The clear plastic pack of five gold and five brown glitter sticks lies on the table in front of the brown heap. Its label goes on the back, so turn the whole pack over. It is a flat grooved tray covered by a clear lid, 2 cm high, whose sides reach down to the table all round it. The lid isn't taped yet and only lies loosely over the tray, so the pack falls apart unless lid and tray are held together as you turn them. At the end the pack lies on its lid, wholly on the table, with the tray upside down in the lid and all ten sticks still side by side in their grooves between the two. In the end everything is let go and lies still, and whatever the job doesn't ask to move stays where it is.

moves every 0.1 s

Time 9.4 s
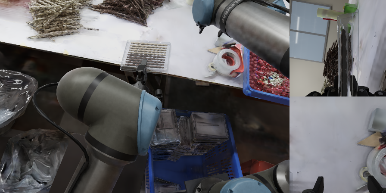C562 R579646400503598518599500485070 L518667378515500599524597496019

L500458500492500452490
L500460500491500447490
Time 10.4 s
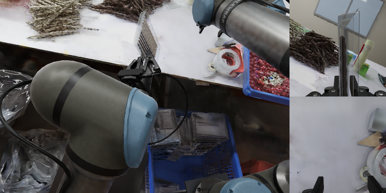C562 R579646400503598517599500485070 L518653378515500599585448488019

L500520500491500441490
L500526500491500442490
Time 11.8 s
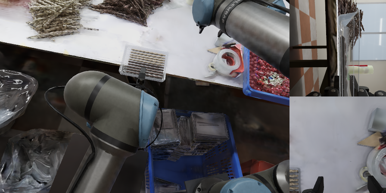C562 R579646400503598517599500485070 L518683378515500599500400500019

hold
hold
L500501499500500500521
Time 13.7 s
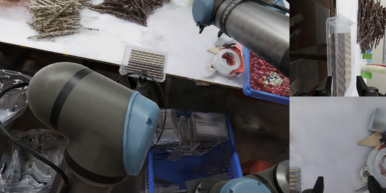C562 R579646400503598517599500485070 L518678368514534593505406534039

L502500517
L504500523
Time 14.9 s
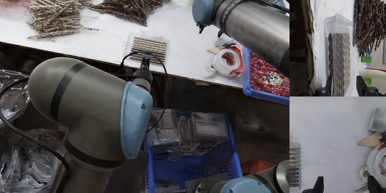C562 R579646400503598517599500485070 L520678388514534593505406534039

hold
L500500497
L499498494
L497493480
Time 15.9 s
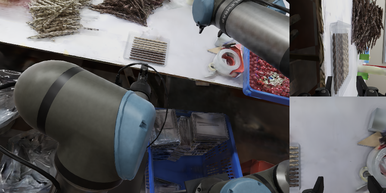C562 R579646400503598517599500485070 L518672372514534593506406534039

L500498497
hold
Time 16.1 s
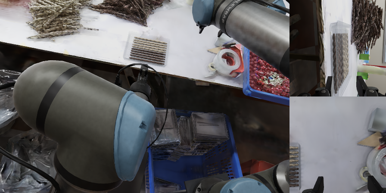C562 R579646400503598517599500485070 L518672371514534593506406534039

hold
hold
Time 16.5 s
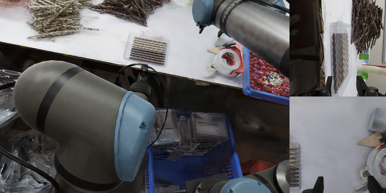C562 R579646400503598517599500485070 L518672371514534593505406534039

hold
hold
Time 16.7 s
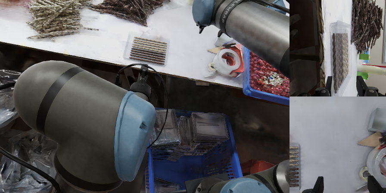C562 R579646400503598517599500485070 L518672371514534593505406534039

hold
hold
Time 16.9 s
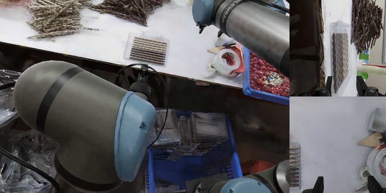C562 R579646400503598517599500485070 L518672371514534593505406534039

hold
hold
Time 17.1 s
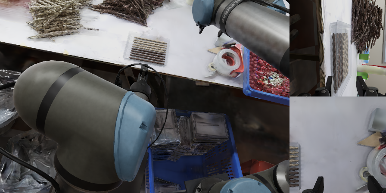C562 R579646400503598517599500485070 L518672371514534593505406534039

done
